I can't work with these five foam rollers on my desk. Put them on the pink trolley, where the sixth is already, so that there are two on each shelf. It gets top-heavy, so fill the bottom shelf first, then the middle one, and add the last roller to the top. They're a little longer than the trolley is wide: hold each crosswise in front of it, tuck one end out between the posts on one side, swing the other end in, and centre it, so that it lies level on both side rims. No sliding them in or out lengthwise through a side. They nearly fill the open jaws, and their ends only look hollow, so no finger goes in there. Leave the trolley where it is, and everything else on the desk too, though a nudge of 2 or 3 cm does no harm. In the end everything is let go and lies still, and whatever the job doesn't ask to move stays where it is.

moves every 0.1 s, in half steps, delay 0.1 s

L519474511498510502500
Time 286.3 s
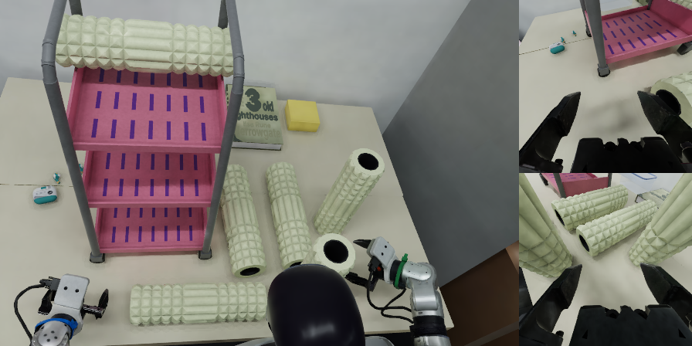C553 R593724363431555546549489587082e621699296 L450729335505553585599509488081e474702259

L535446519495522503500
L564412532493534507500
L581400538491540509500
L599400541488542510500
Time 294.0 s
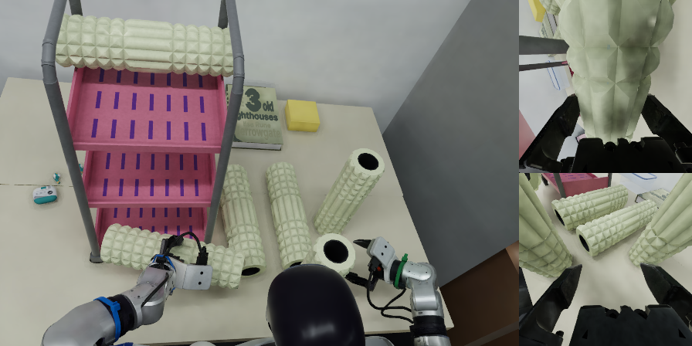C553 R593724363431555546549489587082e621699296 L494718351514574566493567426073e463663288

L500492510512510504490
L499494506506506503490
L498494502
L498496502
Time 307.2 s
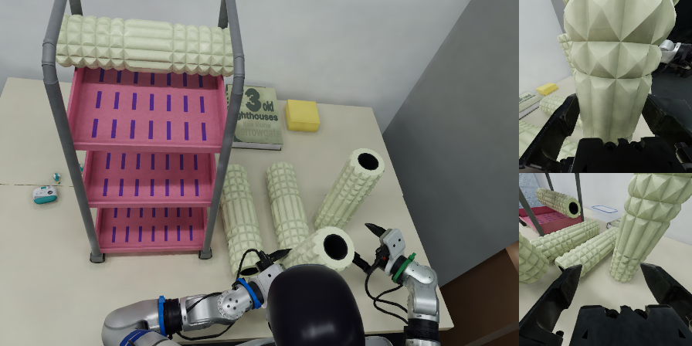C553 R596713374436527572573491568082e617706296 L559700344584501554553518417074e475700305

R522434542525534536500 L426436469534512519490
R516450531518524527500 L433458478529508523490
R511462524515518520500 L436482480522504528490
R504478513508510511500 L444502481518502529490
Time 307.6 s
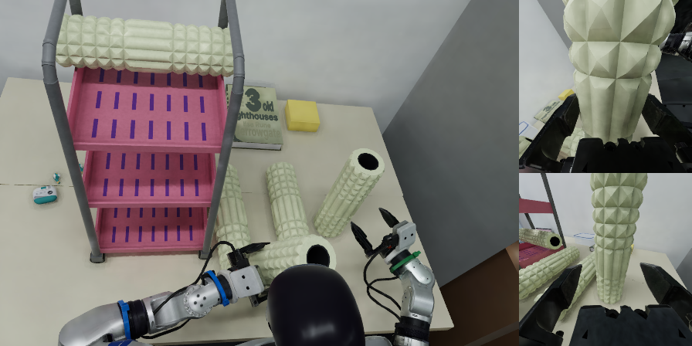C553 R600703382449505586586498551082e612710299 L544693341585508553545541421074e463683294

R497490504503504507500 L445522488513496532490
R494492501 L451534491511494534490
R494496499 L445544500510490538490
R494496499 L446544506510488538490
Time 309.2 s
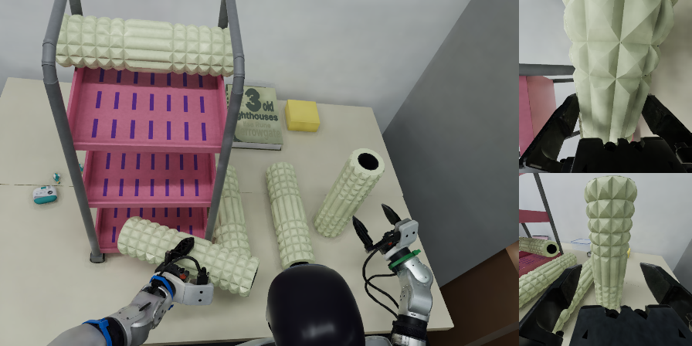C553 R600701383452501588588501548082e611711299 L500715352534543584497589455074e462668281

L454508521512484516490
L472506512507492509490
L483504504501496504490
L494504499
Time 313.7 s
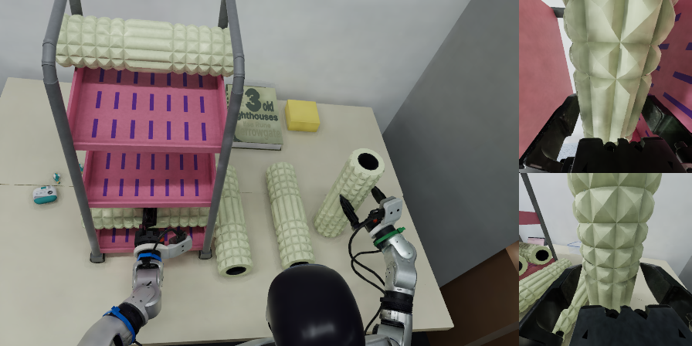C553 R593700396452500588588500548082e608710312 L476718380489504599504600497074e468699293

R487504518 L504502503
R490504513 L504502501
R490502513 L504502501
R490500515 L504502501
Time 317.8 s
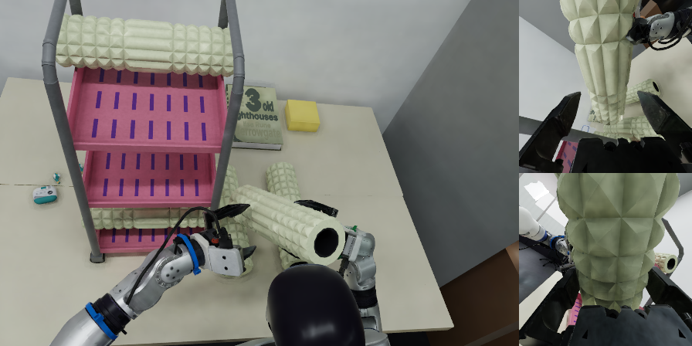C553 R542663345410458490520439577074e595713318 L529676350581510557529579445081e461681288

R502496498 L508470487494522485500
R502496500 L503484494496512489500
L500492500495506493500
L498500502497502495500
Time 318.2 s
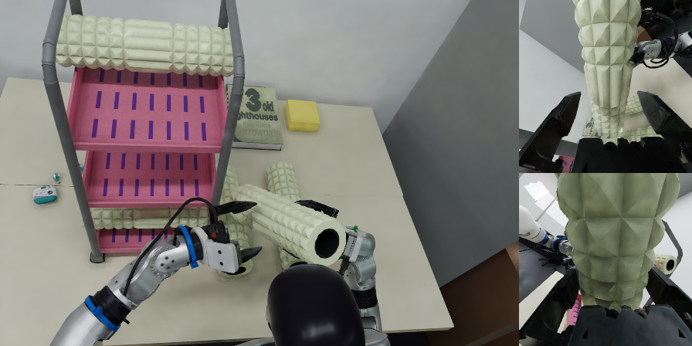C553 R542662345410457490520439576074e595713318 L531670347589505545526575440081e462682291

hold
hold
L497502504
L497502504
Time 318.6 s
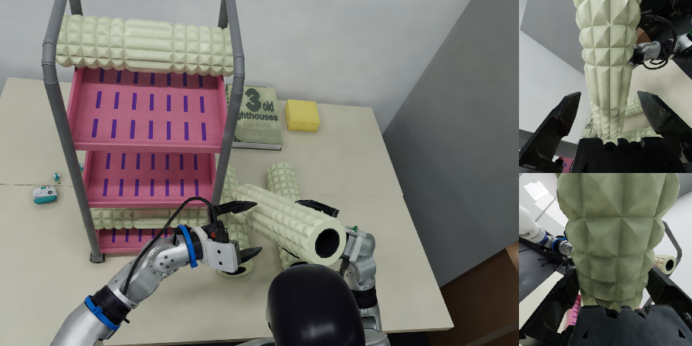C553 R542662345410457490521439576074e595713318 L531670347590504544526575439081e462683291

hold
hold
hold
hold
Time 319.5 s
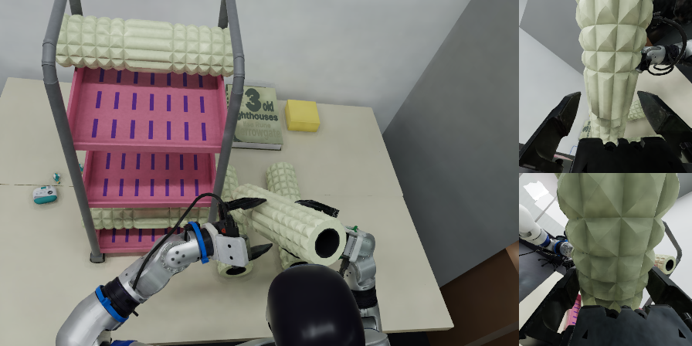C553 R542662345410457490521439576074e595713318 L535669349590503544528573437081e463684296

L518508513
L518504513
L519502511
L511502510
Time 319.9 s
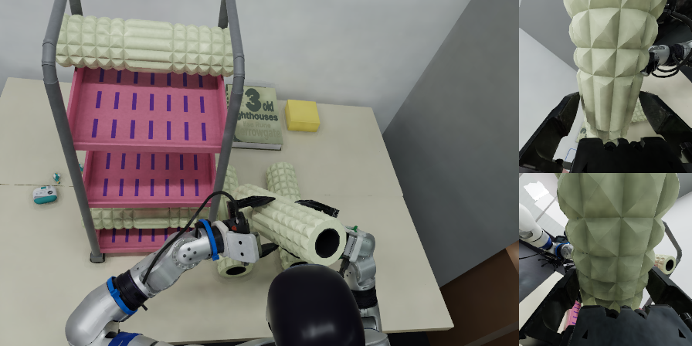C553 R542662345410457490521439576074e595713318 L540670352590504543528571436081e465685302

L509500509
L511500508
L515500510
L515500510
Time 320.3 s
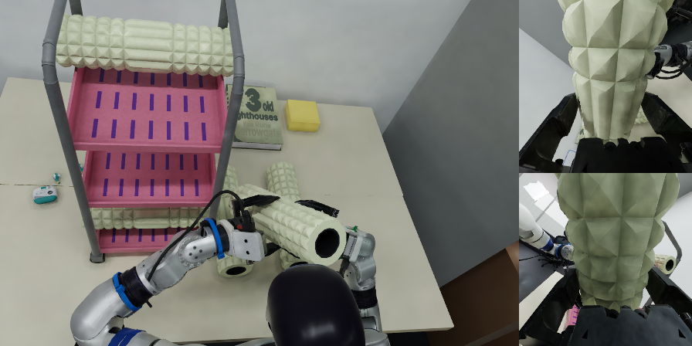C553 R542662345410457490521439576074e595713318 L542671353590504544528571436081e466685304

L509500507504498503460
L503500505504498503460
L502500502502498502460
L502500502504498503460
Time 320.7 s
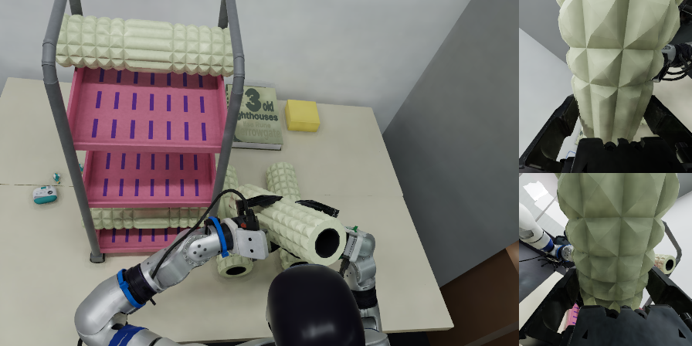C553 R542662345410457490521439576074e595713318 L544671354590504544528571436074e467686306

L502500502504498503460
L500500502502498502460
R500500500500500500514
R500500500500500500508
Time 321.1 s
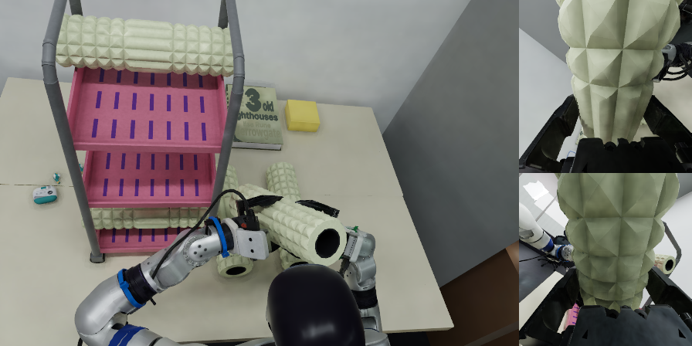C553 R542662345410457490521439576074e595713318 L544671354590504544528572436074e467685306

R500500500500500500506
L503490496
L503490496
L503490496
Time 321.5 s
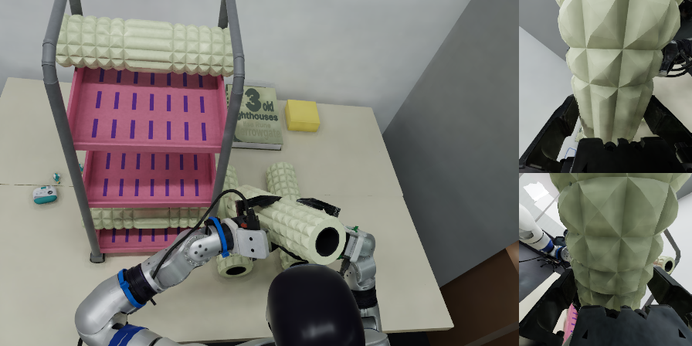C553 R542662345411456490521439576081e595713318 L544672354589506545528571436074e467685306

R512510504 L500492498
R524516504 L500492498
R544524507 L500494500
R555526508
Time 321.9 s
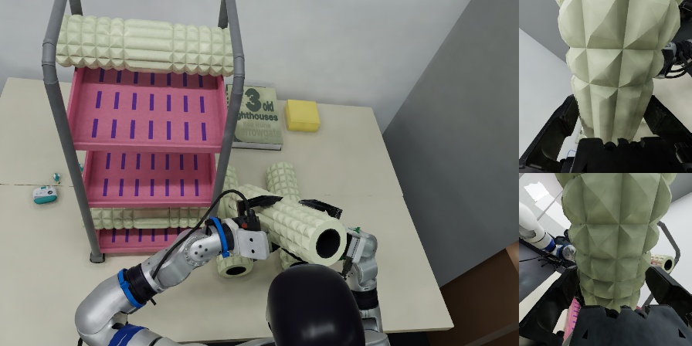C553 R544663345410457490521439576081e596714317 L544671354589505545528572436074e467685306

R566530516490504499500
R574530521480508499500
R562524530464510497500 L504504476497502510490
R547516535456512493500 L507508451491506519490
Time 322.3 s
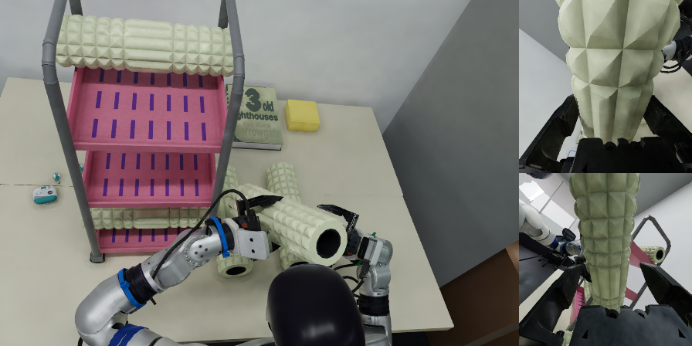C553 R555669348410457496523445580081e601714312 L544671354589506545527572437074e467684305

R532512543451512491500 L498516419481508532490
R524510544449512490500 L488524405474508539490
R516512545447512490500 L466530416475500545490
R513516546447512488500 L454528432477494545490
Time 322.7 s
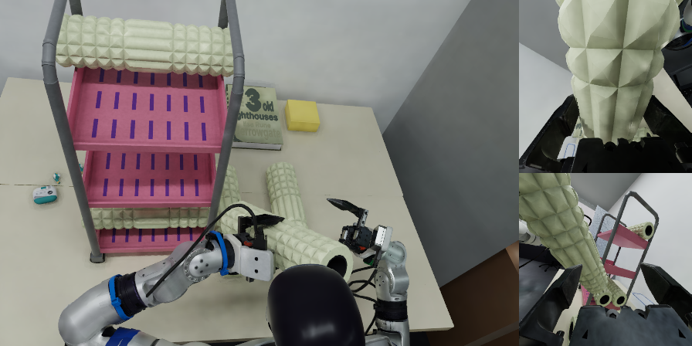C553 R560671355408464514526469591081e608710309 L543673340588526540511571431074e464675299

R509522548445514488500 L439518463486486542490
R509526550446516486500 L436506482492482539490
R507530550446518486500 L433496502501478536490
R507534550446518486500 L429488512505476535490
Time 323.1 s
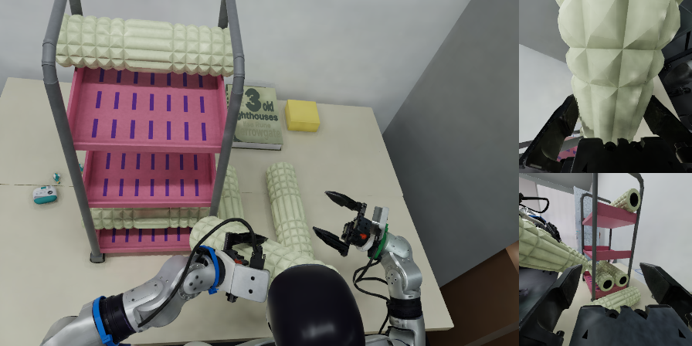C553 R561674363407479531533497594081e613705310 L533675333574551544496569428074e462664287

R508544554442520483500 L428482524507474531490
R510552556438520483500 L425474529511474532490
R514562555436522480500 L421472541516472529490
R516572553434524480500 L409474551516466529490
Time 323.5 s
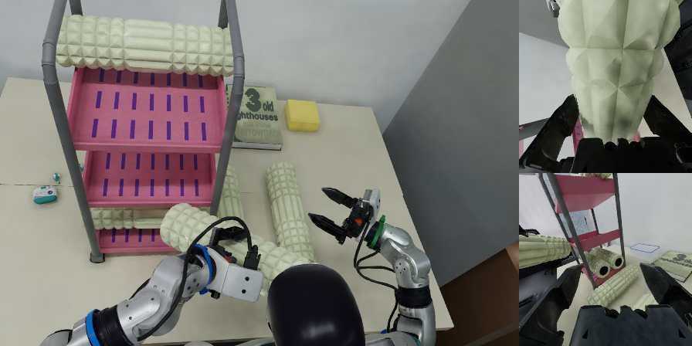C553 R562681372411502545544523587081e616698314 L522671335556560557488574433074e464660281

R521582550435526478500 L395478567518462529490
R525584546437528478500 L387478576522462530490
R530592543437528476500 L389486578521462523490
R535592540439528477500 L398494572515466518490
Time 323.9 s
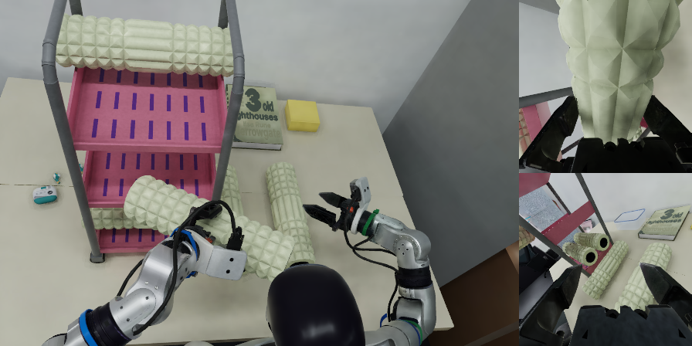C553 R564694381421532552561545566081e614693321 L507667345533560573485580442074e464659280

R537598534437530474500 L421496555513474510490
R538602530437530474500 L437496543510480503490e500500498
R535592521445528478500 L456502524502486500490
R534584515451526478500 L473500516500490498490
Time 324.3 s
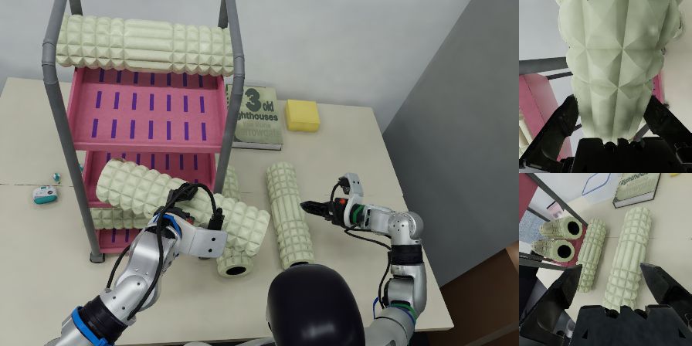C553 R568709388436561547577552537081e608689329 L497667353521556580485583446074e464659279

R531568507463522480500 L478500509500492498490
R525548506472518486500 L481504505498492498490e501498496
R516526502485510492500e495484507 L481502505498492498490
R512510504493506495500e502484502 L487502506499494496490
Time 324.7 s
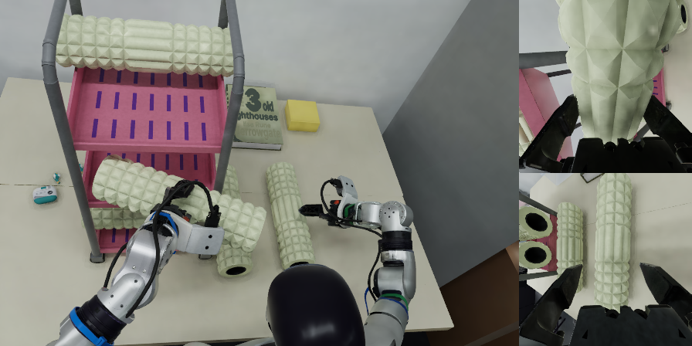C553 R572720389448577538585550517081e604687334 L495666354520555581486583447074e464659279

R506498503 L485502504498494498490
R499494504 L490502502
R503490505 L496502501
R503490505
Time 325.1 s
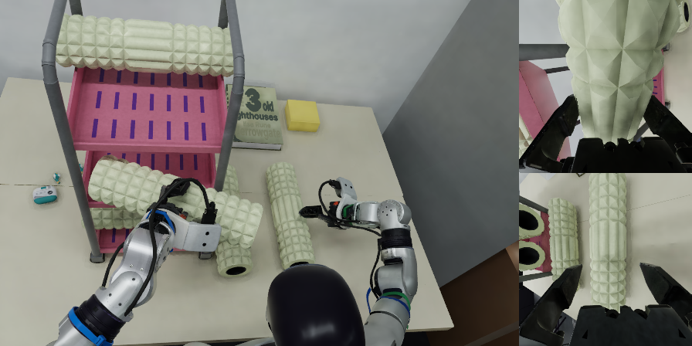C553 R572722388450579536586548515081e603685334 L494666354519555581488583446074e464659279

R501492504
R499494504
R500494502
hold
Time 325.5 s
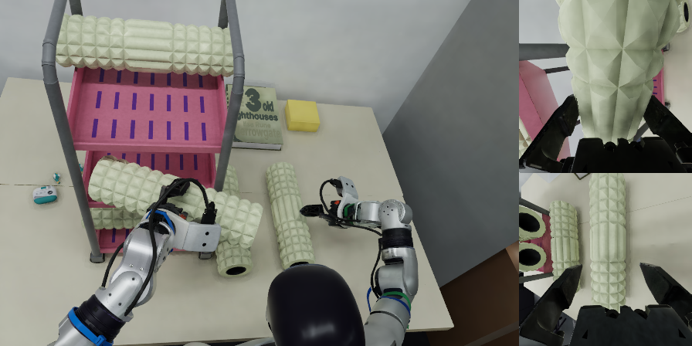C553 R573721389450578537586548514081e604685334 L494667354519555581488583446074e464658279

hold
hold
hold
L500496512503512496490
L500492524505526493490
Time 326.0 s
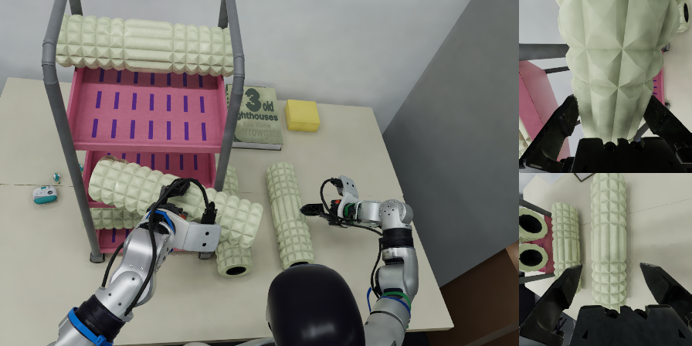C553 R572721389450578538586549514081e604685334 L494667354520555581488583446074e464659279

L487492532509532491490
L475492533515532494490
L457494528519524497490
L449490527521518493490
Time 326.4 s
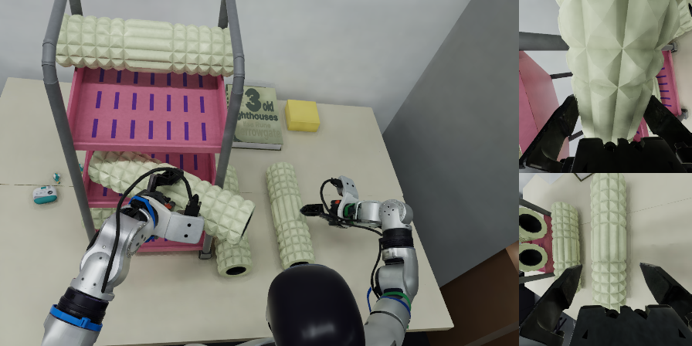C553 R572721389450578537586549514081e604685334 L490666360534550579484587452074e464660280

L442490524522510491490
L442488524524504489490
L440488523526498492490
L442486526528494490490
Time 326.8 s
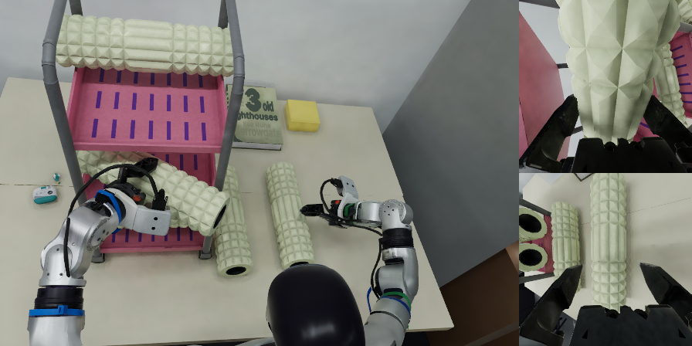C553 R572721389450578537586549514081e604685334 L478666365539539583487592463074e463664283

L443486530528488490490
L446486536527484492490
L468484550525480494490e496534528
L485484560523476495490
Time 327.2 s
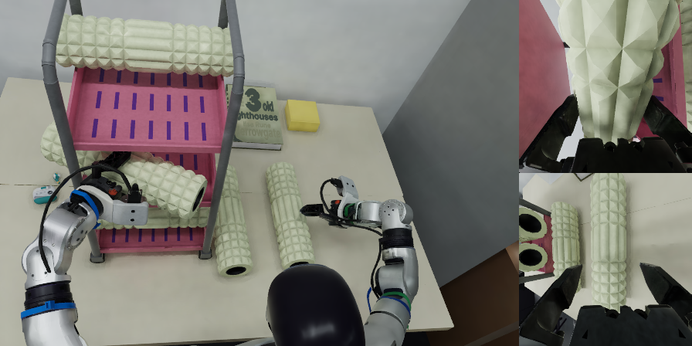C553 R573721389450578537586549514081e604685334 L467667371533525591494597476074e462668286

L502472567523474497490
L514474569518474499490
L522476568516476500490
L522484568512474500490
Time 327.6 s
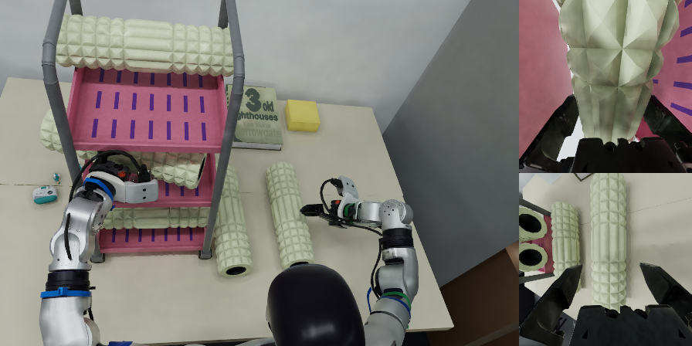C553 R573721389450578537586549514081e604685334 L466666384518515597500599485074e462674294

L526484567512476502490
L529482565512476502490
R488524500 L527476563514476504490
R476548498500500502500 L531478563512476504490
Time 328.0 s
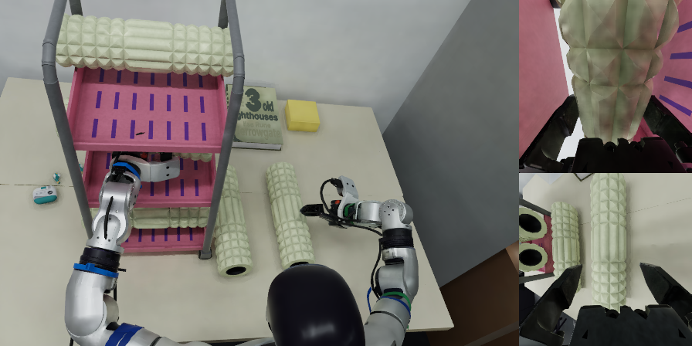C553 R572721389450578537586549514081e604686334 L470667396503511599502599489074e466678305

R470554499 L518480555512478504490
R471548502 L519488549510482503490
R475540502 L508494527510490503490
R480538501 L514500512507498505490
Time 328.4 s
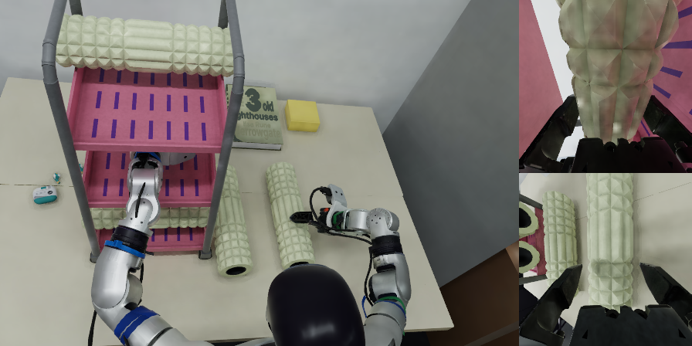C553 R567730388448577537585551514081e602691333 L472668406490507599503600493074e472679315

R486526502 L514500500503504505490
R490522500 L516498500
R490522500 L516498500
R490522499 L516496500
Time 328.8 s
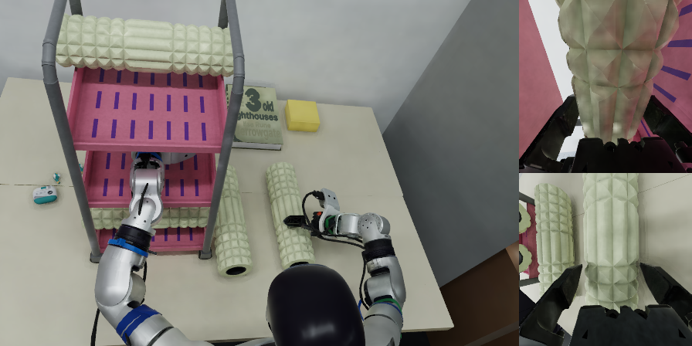C553 R565734388448577537585550514081e601694332 L472668407488504599502600496074e473680316

R492516499 L516496500
R492514499 L516496500
R492516499 L516496500
R490518499 L514496500
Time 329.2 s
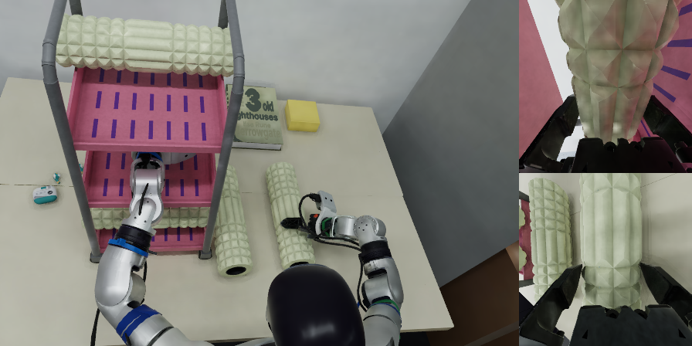C553 R564737388449577537585550514081e600695332 L472668407488504599502600496074e473680316

R490518499 L512498500
R492512499500498498460 L512498500500504500514
R496508499500498498460 L512498500500504500508
R496506499500498500460 L508498501500502500506
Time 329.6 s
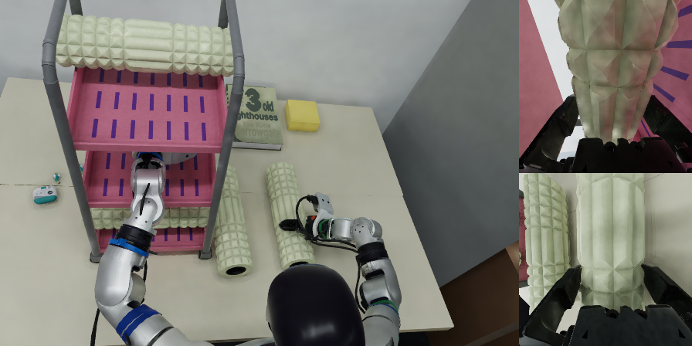C553 R563739388449577538586550514075e600696332 L473668407489505599501600495077e473680316

R496506499500498500460 L496496501
R496506499500498498460 L492496501
R496506499 L490496499
R494504499 L492496499
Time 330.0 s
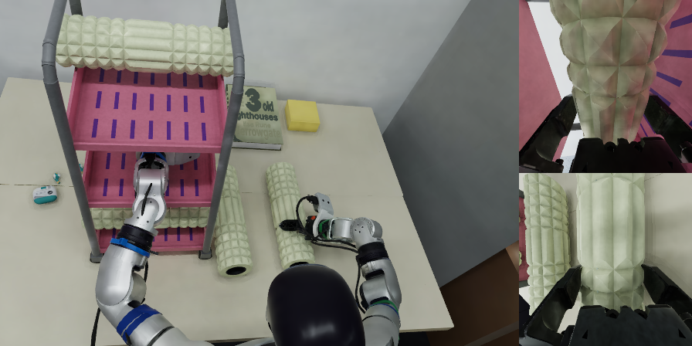C553 R563739388448577537585550514074e600696332 L474668407490506599501600494080e474680316

R494504499 L496498499
R496504499 L496498499
R496504499
R496504499
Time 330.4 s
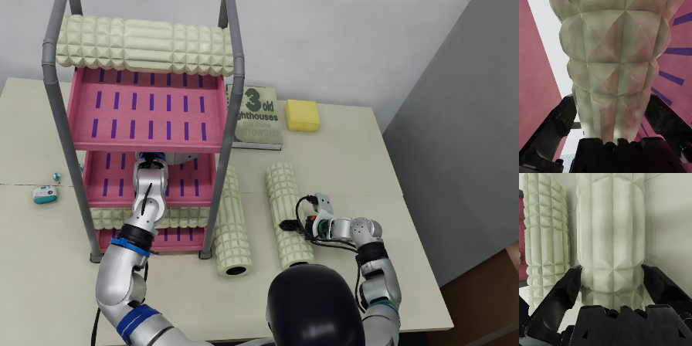C553 R563739388449577537585550514074e600696332 L474668407490505599501600495080e473680316

R496504499
R496502499
R496504499
R496504499
R496484497499498508490 L502498488
R496464497498498516490 L504496476
R487428478503486531490 L505496464
R475396462509474546490 L512498459
R458380441518460553490 L521496440499508496500
